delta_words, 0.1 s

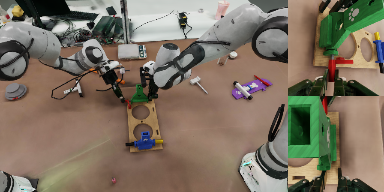R 32 831 645, -25 97 -5, -11 2 99, 24. L -120 820 618, 46 69 -56, 11 -67 -74, 15. Camera 857, 0 79 62, 100 0 0

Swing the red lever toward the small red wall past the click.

R left 10 up 2 near 4 ccw 1 tipleft 1 L right 20 down 3 away 4 tipaway 0 close 15
